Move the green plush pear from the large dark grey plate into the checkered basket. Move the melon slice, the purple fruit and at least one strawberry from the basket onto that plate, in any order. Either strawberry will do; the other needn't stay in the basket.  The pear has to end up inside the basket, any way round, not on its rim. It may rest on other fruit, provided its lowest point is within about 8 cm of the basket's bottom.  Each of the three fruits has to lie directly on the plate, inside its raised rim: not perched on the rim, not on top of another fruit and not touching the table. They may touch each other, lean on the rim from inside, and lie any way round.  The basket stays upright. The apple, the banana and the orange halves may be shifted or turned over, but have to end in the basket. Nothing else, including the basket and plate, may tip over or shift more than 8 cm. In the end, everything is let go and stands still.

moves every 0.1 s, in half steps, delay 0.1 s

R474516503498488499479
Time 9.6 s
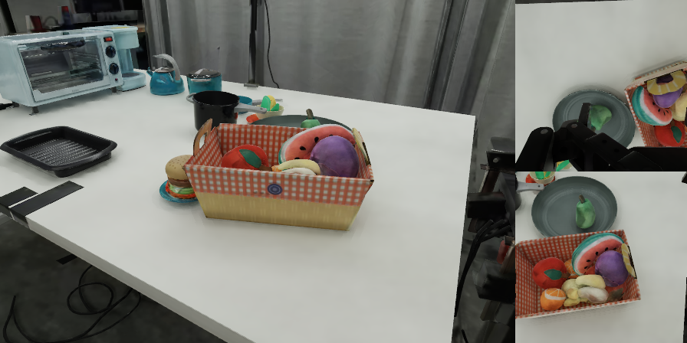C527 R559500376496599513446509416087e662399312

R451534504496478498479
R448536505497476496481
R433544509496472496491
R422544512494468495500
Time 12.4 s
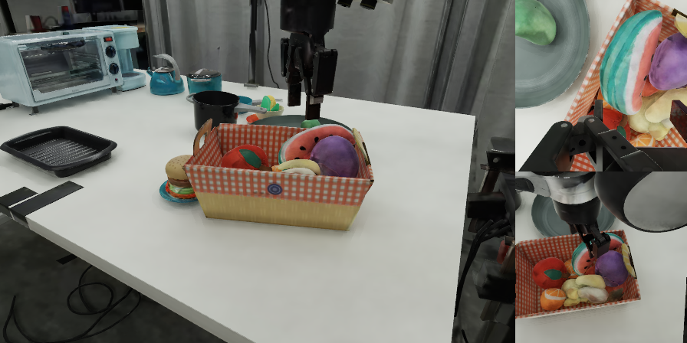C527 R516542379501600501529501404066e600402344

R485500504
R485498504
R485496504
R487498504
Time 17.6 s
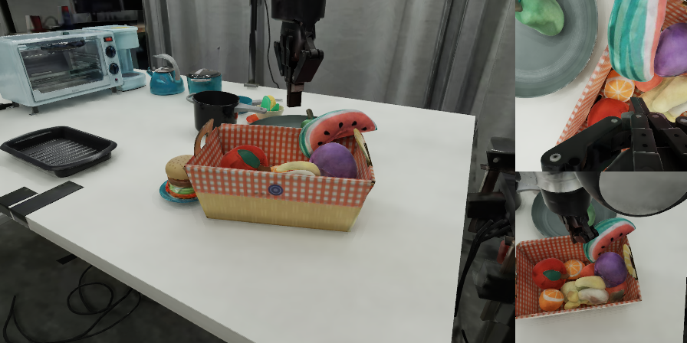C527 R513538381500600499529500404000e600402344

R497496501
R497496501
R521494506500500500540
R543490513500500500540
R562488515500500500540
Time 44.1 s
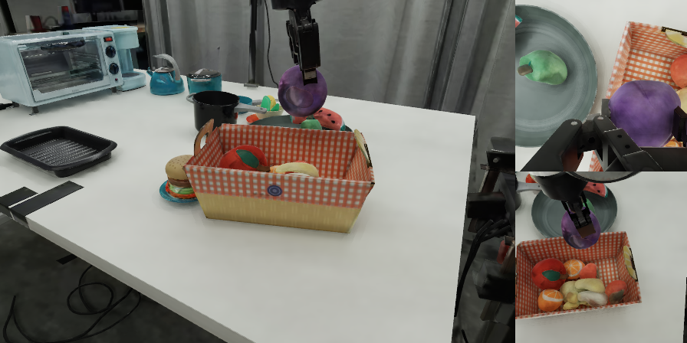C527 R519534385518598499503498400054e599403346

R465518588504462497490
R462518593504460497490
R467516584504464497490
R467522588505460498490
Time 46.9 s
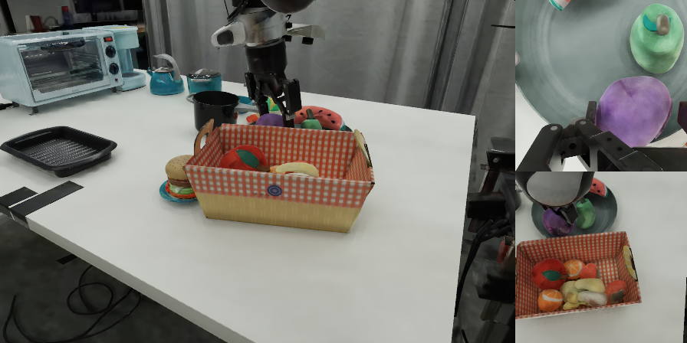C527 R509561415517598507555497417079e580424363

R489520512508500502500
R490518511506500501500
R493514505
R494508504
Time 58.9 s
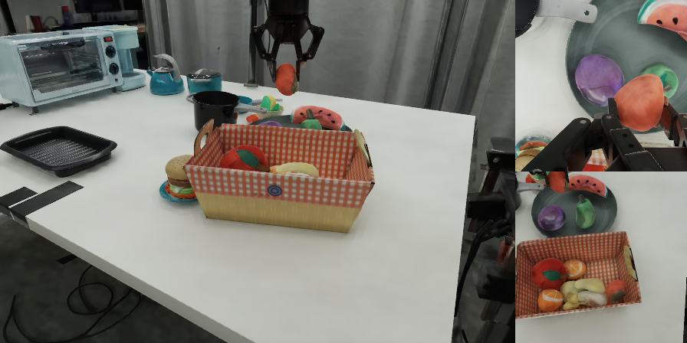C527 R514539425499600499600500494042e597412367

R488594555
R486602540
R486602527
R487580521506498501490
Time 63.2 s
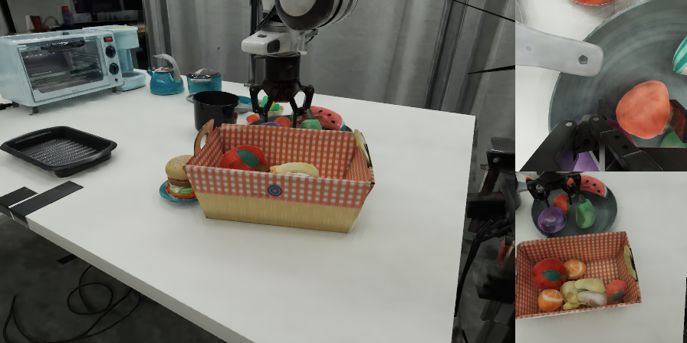C527 R512570433499600500600501495060e587431380

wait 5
R500470500
R500440500
R503400499499506497500
R508368493499512497500
R521358477496524498500
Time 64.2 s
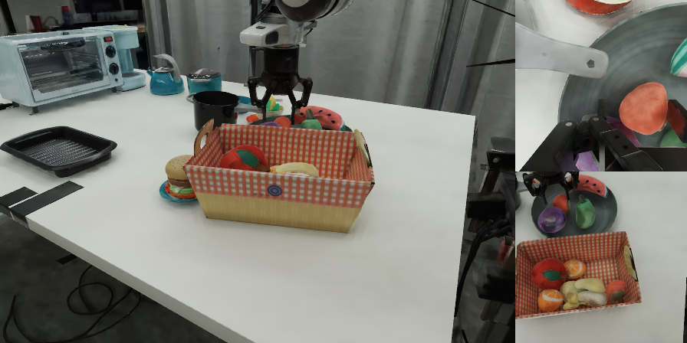C527 R511566435499600501600501494060e588429379

R532362463495534497500
R557394437492542498516
R574426421492544498516
R567458424492532498514
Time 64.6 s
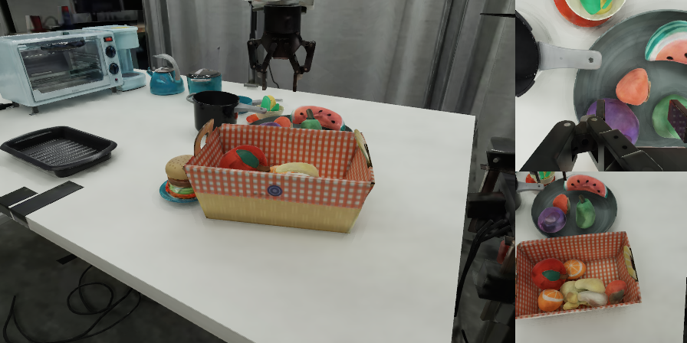C527 R512546434499600503597502478067e593418372

R571482426494528499505
R563496433496524500500
R557502439497522501500
R552502446497520501500
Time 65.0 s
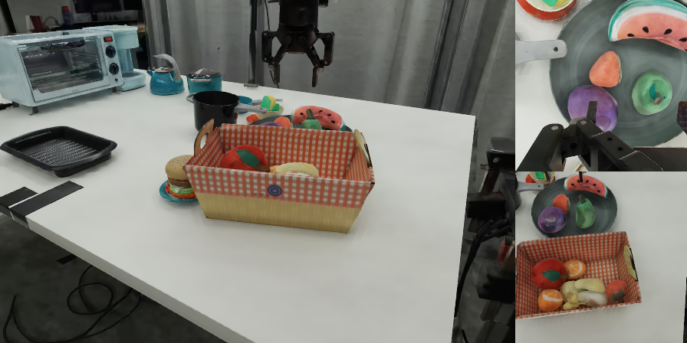C527 R520544427501600501593500464076e598412367

R544498453496516503500
R534500463496516503500
R526502471496514503500
R522506475499514502500
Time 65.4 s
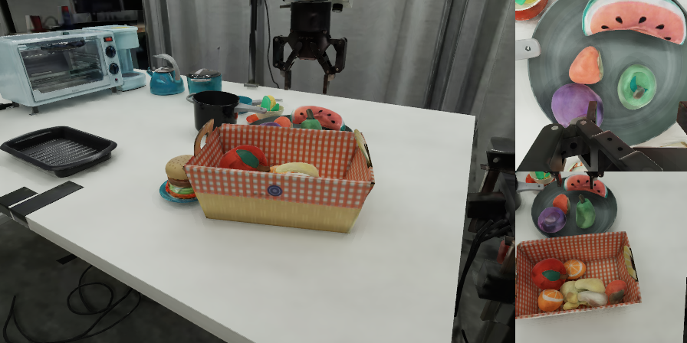C527 R524545423501600501591500458076e599410365

R518508478499512502500
R516510477499512502500
R515510479497510501500
R513506482497508501500
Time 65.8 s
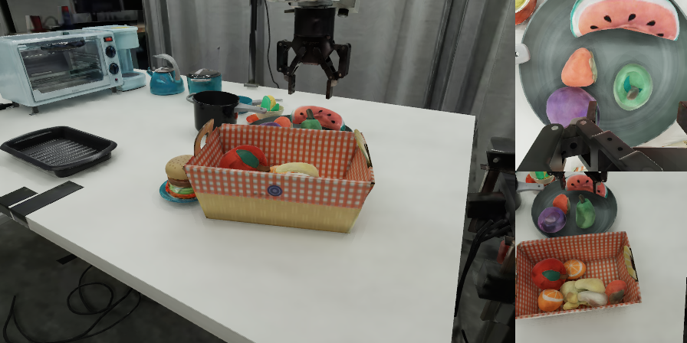C527 R526548421501600501588500452076e599409364

R512502486497506501500
R508498488
R506498488
R506498488
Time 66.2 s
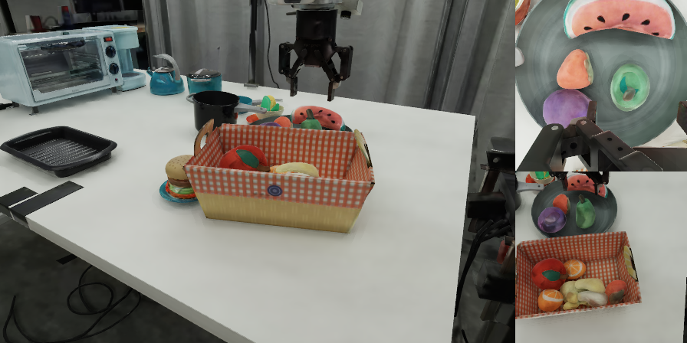C527 R527549421501600501587499450076e599409364

R506498488
R506498488
R506498488
R505496489
R505494491
R504492496
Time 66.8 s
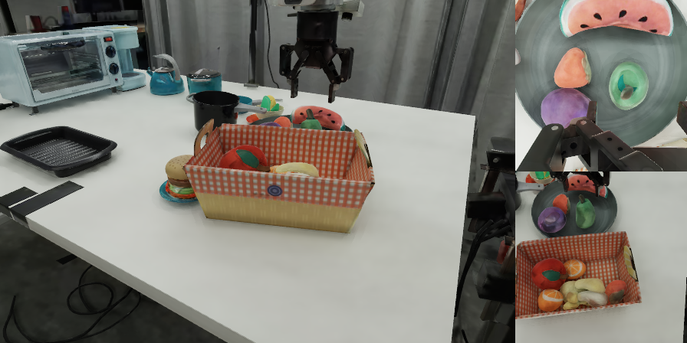C527 R527549420501600500586499449076e599409364

R504492496
R504492497
R504494497
R504494497
R504494497
R504494497
R504494497
R502494496
R501494498
hold
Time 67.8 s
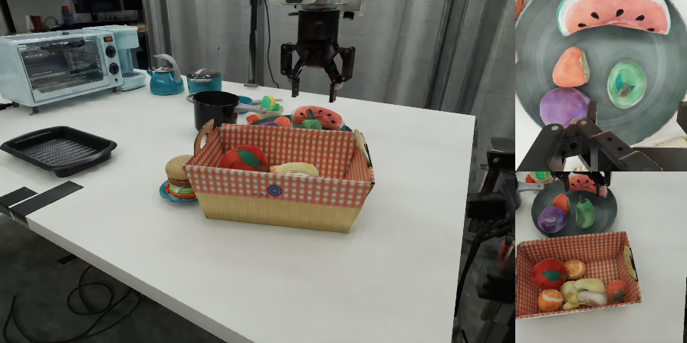C527 R527549419500600500586499448076e600409364

hold
hold
hold
hold
R502526501
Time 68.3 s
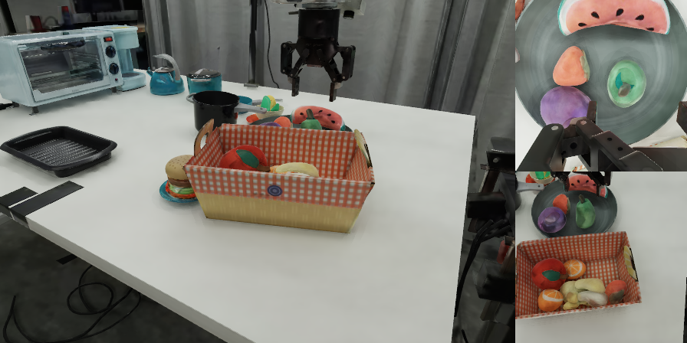C527 R527548419500600500586500449076e600409363

R500550500
R499576502
R496594503
R493594505
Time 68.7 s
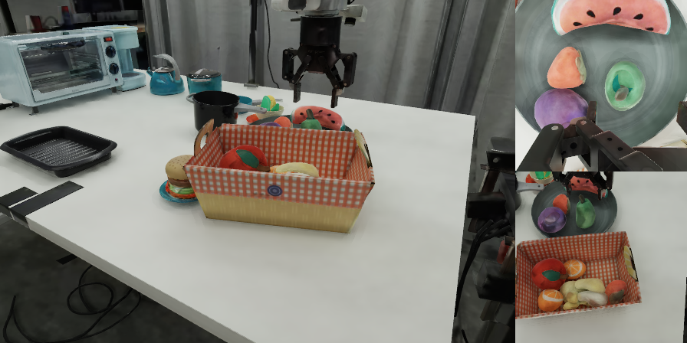C527 R528553418500600500586500449076e598410365

R492588507
R490572511
R487558513
R486540515503498499460
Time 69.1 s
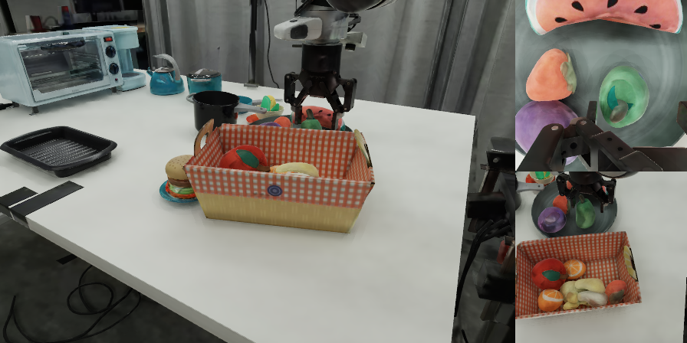C527 R529563417500600499586499449076e595415368

R483526516503498499460
R483518516503498499460
R486514515503498499460
R487514513503498499460
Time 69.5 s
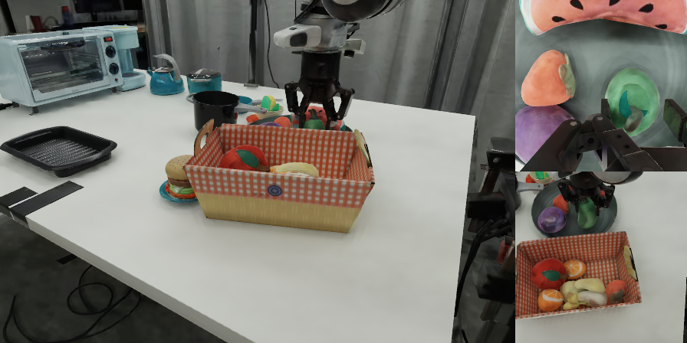C527 R529566417500600499586500449050e593416370

R487516513503498499460
R489516512503498499461
R489516512503500499461
R489516512503500499460
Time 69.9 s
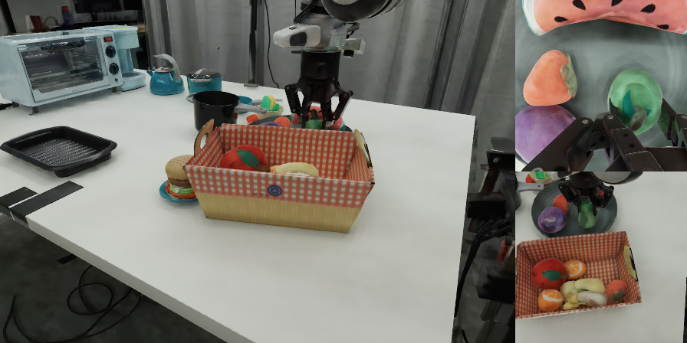C527 R529566417499600499586500449040e593416370

R489516512
R490516511
R488516510
R488516510
R488494510
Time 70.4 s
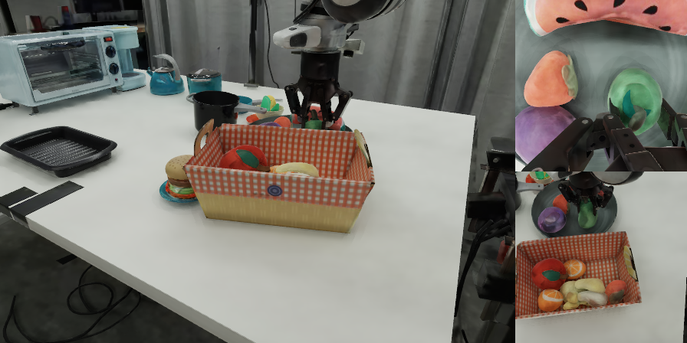C527 R529566418499600499586500450040e593417370

R488472510
R490440506
R494412504
R497380496
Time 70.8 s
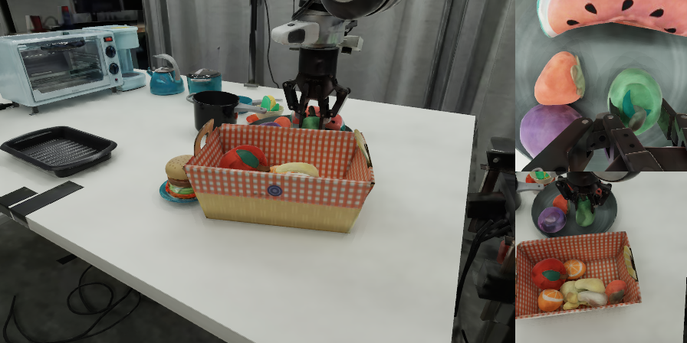C527 R528565419498600500586502450040e593416370

R500360491
R505364487
R508378484
R513420484
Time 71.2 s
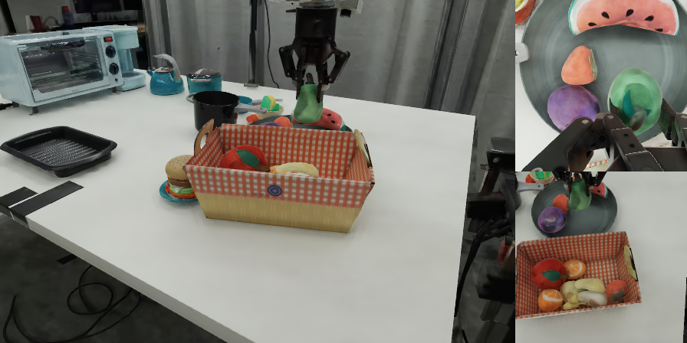C527 R525545420499600502587502450040e600408362

R516458486495502497490
R516488486495500497490
R514502489495500497490
R512502490494500499490
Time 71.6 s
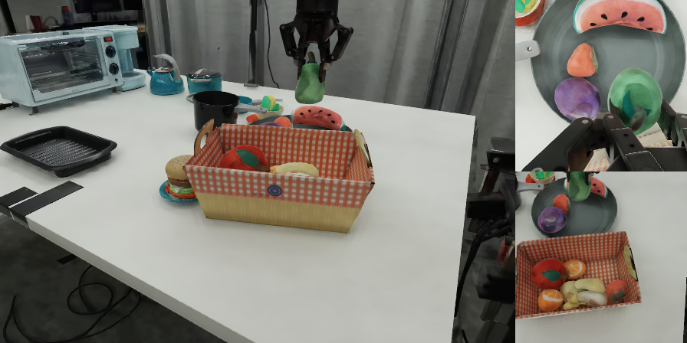C527 R526538419499600502586502450040e603404358

R509500491
R508498493
R507498495
R505498494
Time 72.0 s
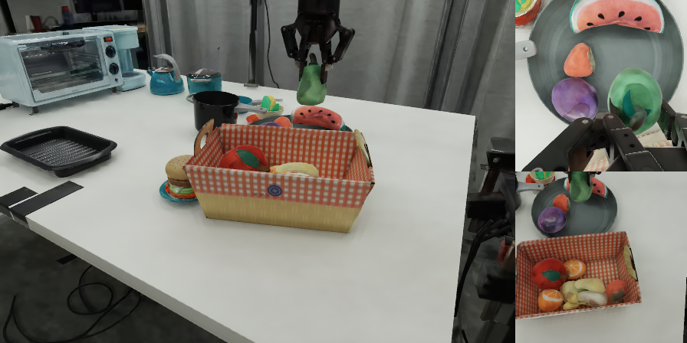C527 R526538419499600502586501449040e604404358

R505498494
R506498492
R505498494
R505498494
R505498494
R505498494
R505498494
R505498494
R504498496
R504498497
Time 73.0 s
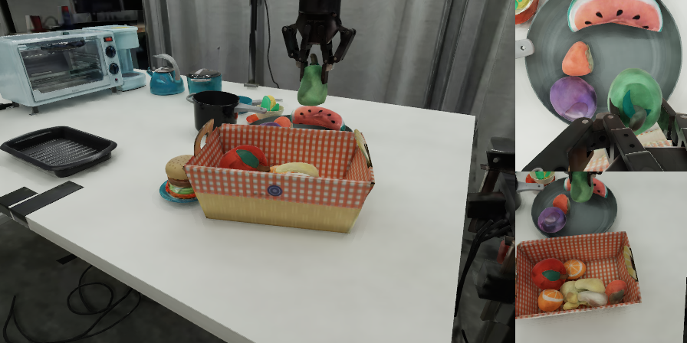C527 R527538418499600500586501449040e604404359

R501496498
hold
hold
hold
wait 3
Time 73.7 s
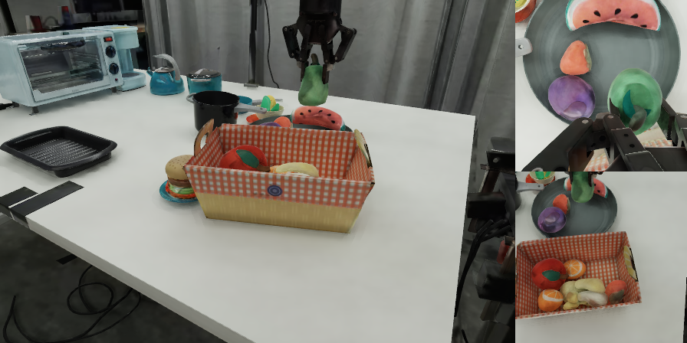C527 R527538418499600500586500450040e604404359

hold
hold
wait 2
R500502478503516499490
R499502457503532499490
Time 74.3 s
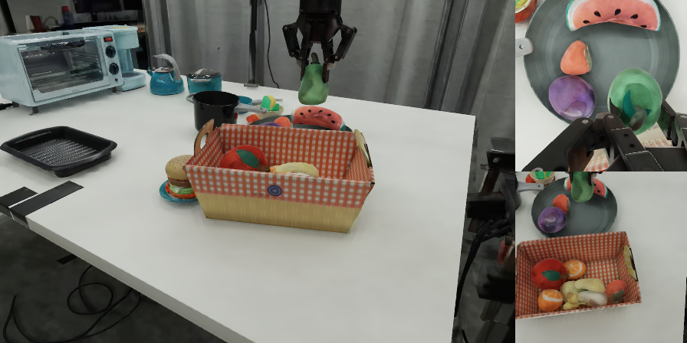C527 R527538418499600500586500449040e604404358

R498502436504546500490
R496500424506552501490
R495498421508556502490
R498496425511558501490
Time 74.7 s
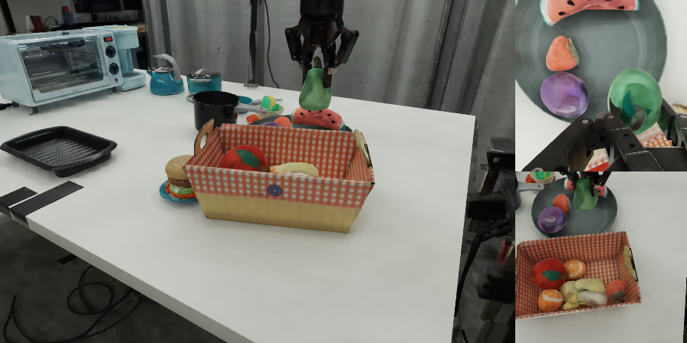C527 R527538410501600499574499433040e605403355

R499496430513558502490
R502496434513558502490
R503498437513558502490
R503498437513556502490
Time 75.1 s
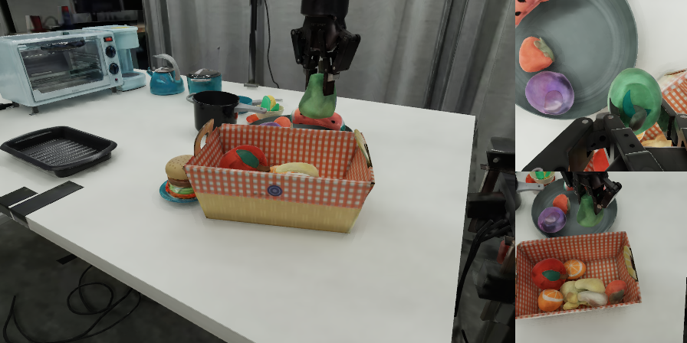C527 R526538397502600501552500415040e606400350

R501498436513556502490
R499498435513556502490
R498502436514556503490
R497506440514556503490
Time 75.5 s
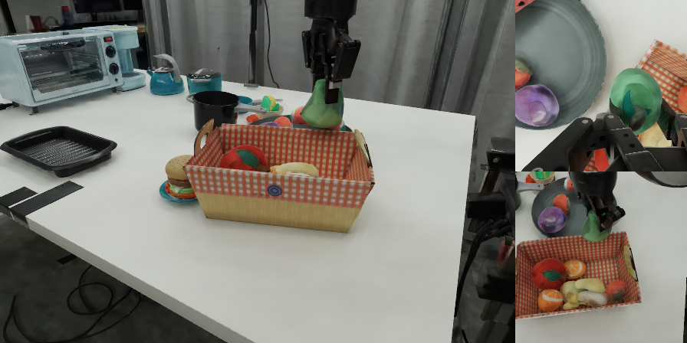C527 R526538387503600503527502404040e607399345

R498512447513556505490
R497518452512556504490
R497528462512554504490
R495536470512552504490
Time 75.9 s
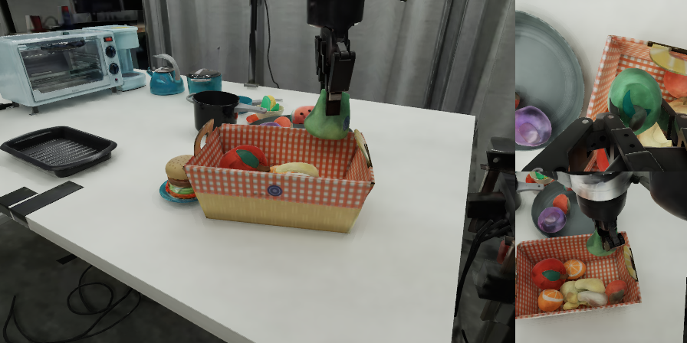C527 R527540377505600506499506400040e607398342

R494560481509536505490
R492582489507522504490
R490582497505510503490
R488584501504506502490
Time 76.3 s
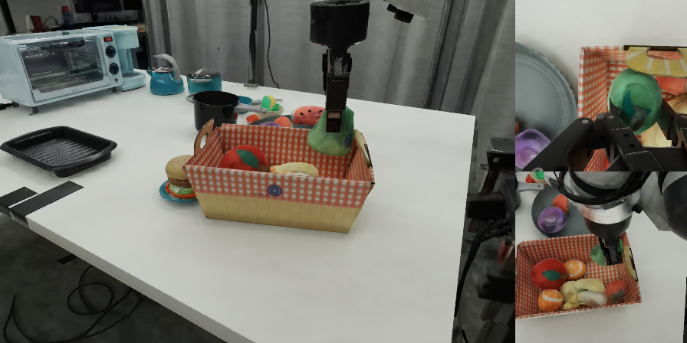C527 R528546373506600508482509402040e604400343

R486576502
R483566503
R480558504
R479548505
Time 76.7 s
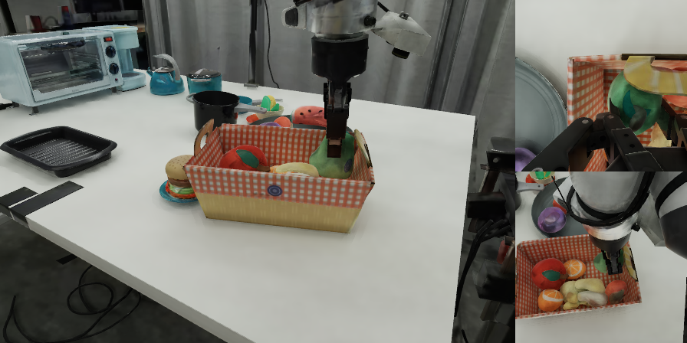C527 R529555373507600507481508402039e598403346

R477542506
R479536507
R479534507
R479534505
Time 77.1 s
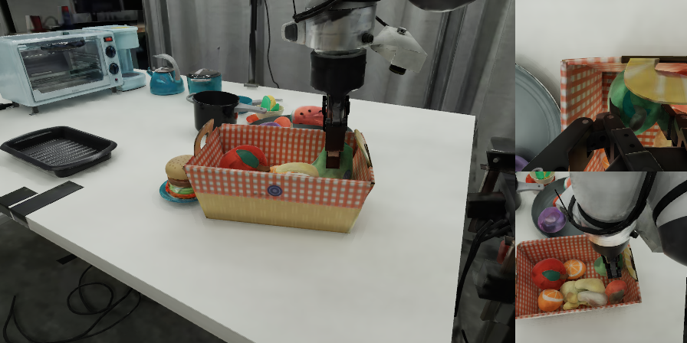C527 R529559373506600507481508402039e595405348

R479536505
R479534505
R480528504505500503527
R482522504505500503527
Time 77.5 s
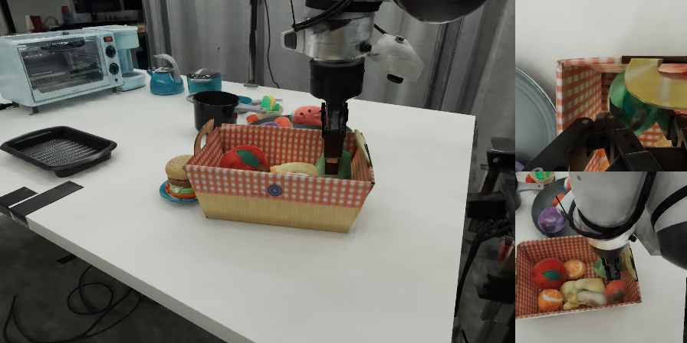C527 R528562373506600507481508402039e593406349

R482518504504500502527
R482516504504500502521
R482514504504500502512
R482514504
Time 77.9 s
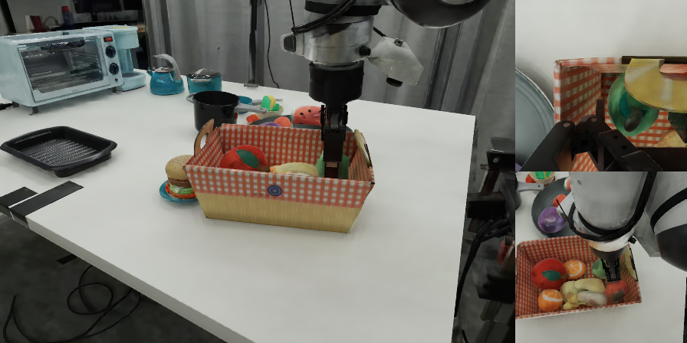C527 R528563373506600507481509402065e593407349

R482514504
R482514504
R482514504
R485514504
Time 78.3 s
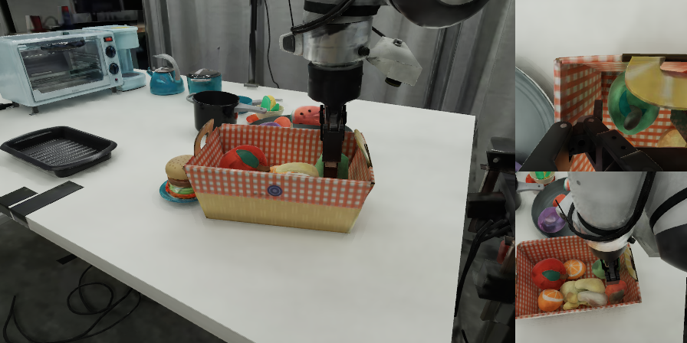C527 R528563373506599508481509402067e592407349

R489512504
R495508502
hold
hold
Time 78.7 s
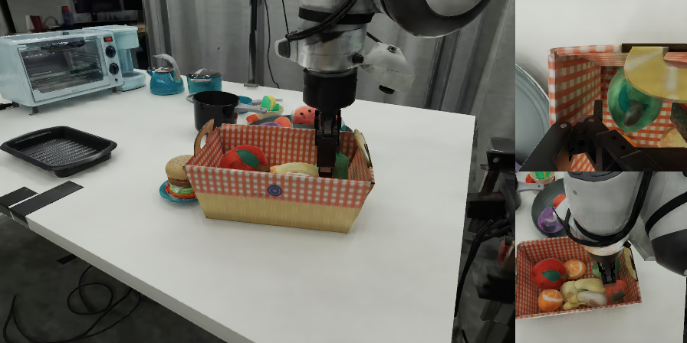C527 R526565373506599509481510402067e590409349

R500496500
R500496500
R500496500
R502496501
R502496501
R503496499
R503496499
R503496499
R503496499
R503496499
R503496499
R503496499
R503496499
R503496499
R503496499
R503496499
R503496499
R503498499
R503498499
R505500498
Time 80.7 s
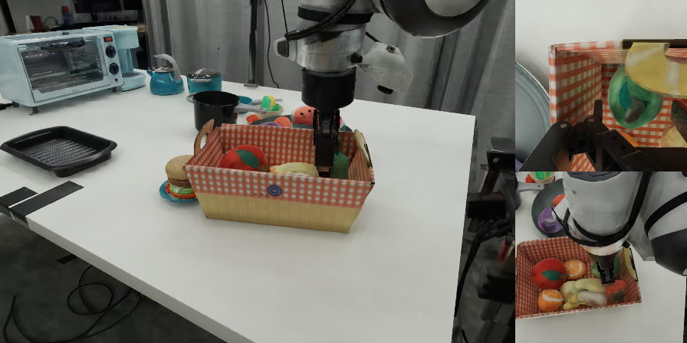C527 R526565374505599509481510402067e590409349

R505500498
R505500498
R505500498
R505500498
R504478497
R500456496
R499420493
R500390487
R500370482
R503360481
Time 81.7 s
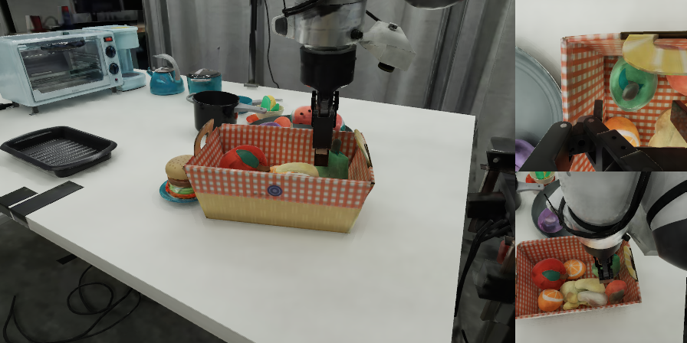C527 R524555373505599511480511403067e596404346

R508372484
R512390486
R514430489
R513466493495498497500
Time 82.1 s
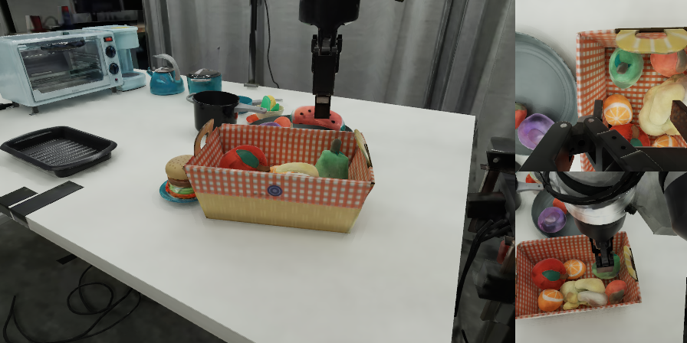C527 R523536372505599512479512403067e608398339

R512492495495498497500
R507504495493498496500
R505506494492498498500
R503504495494498499500
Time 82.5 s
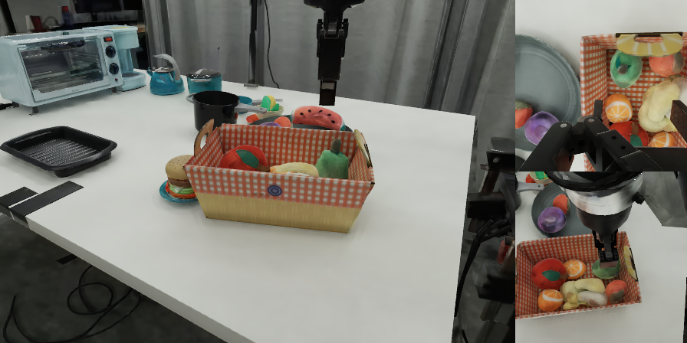C527 R524533371505599512479513403067e611396337

R502504496494498499500
R500502496494496499500
R499502497494496499500
R499502497494498499500
R499502497494498499500
R499502497494498499500
R497502496494498499500
R498502495494498499500
R498502495494498499500
R498502495494498499500
R498502495494498499500
R498502495494498499500
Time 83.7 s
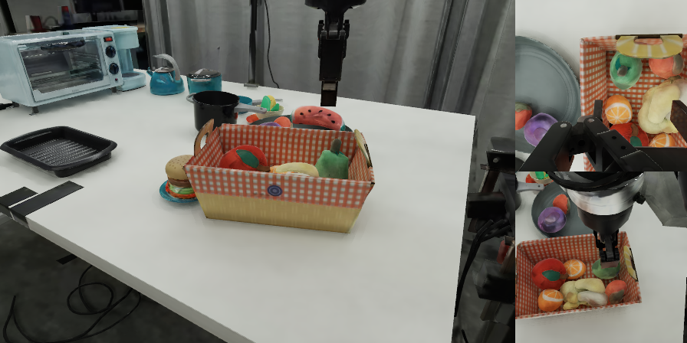C527 R524533371505599511479512403067e611396337

hold
hold
hold
hold
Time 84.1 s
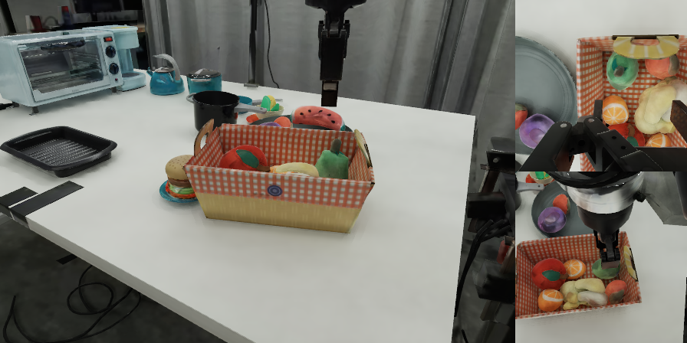C527 R525533371505599509480510403067e611396338

hold
hold
R496500503
R496500503
R496500503
R496500503
R496500503
R496500503
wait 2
